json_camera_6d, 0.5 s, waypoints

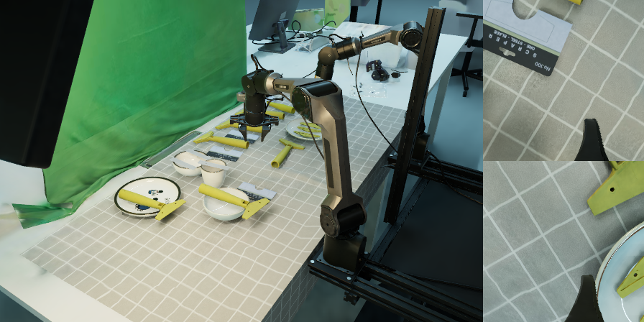R 250 -147 1495, -13 89 44, -47 -44 76, 53. L 39 -76 1348, 0 64 77, 100 3 -2, 44. Camera 746, 0 -86 -52
{"right": {"position": [0.250, -0.147, 1.495], "rotation": [-0.873, 0.110, -0.476, -0.472, -0.442, 0.763], "gripper": 0.053}, "left": {"position": [0.039, -0.076, 1.348], "rotation": [0.033, -0.772, 0.635, 0.999, 0.028, -0.018], "gripper": 0.044}}

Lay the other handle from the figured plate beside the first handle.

{"right": {"position": [0.151, -0.086, 1.438], "rotation": [-0.462, 0.419, -0.782, -0.887, -0.233, 0.399], "gripper": 0.052}, "left": {"position": [-0.124, -0.013, 1.243], "rotation": [-0.546, -0.644, 0.536, 0.823, -0.294, 0.485], "gripper": 0.044}}
